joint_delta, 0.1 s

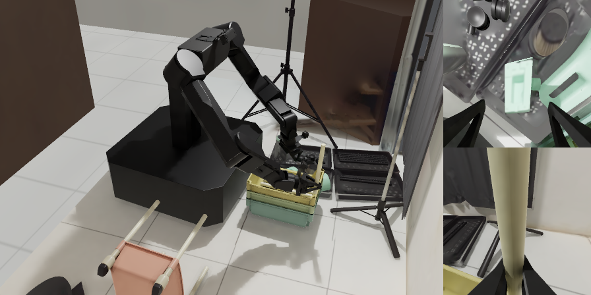R joints -53 22 110 -64 -93 -26 -40, 670 -94 260, 92 37 -15, 37 -93 -1, 13. L joints 22 -26 -49 80 117 79 6, 464 242 134, 14 18 -97, 78 -63 -1, 76. Torso joints 312. Base. Camera 889 -1524 1403, -35 75 -56, 91 42 0

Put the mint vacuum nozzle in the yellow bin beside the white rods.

R498504500481493468515487 L500501500492500483494500 B500500500
